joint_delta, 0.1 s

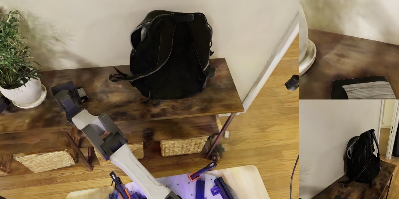R joints 35 176 135 18 16 9, 603 372 34, 88 28 -39, 30 -95 -3, 53. Camera -70 93 999, 54 -9 -84, -16 -99 1

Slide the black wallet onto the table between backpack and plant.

R504502499535499498499
